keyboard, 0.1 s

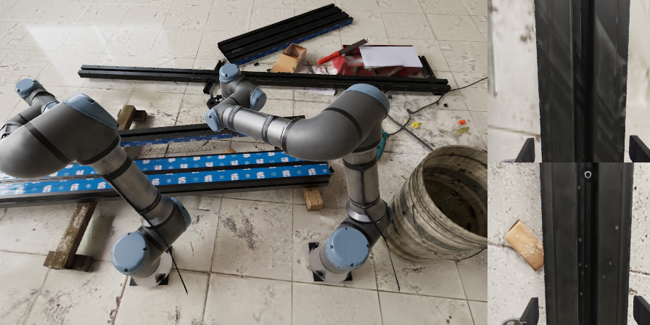R -60 925 747, 0 100 0, -11 0 99, 88. L -740 915 675, 0 100 0, -11 0 99, 88. Camera 1021, -1 85 52, 100 2 0

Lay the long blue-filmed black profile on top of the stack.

R> r1 x40 L> r1 x40
